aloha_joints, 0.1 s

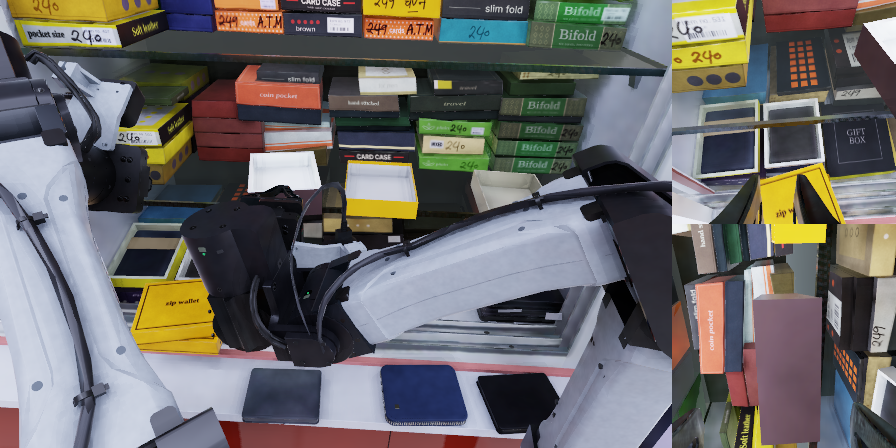R joints 83 90 56 21 81 102, 209 102 253, 100 3 -4, -4 -1 -100, 70. L joints 42 39 68 -68 33 27, 188 274 300, 85 2 -53, 0 -100 -4, 18. Camera -228 -1 538, 83 7 -55, 10 -99 2
[0.730, 0.686, 1.181, -1.178, 0.581, 0.463, 0.19, 1.446, 1.573, 0.979, 0.373, 1.414, 1.782, 0.71]

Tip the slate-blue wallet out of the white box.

[0.730, 0.686, 1.181, -1.178, 0.581, 0.463, 0.19, 1.474, 1.548, 0.961, 0.303, 1.426, 1.843, 0.72]
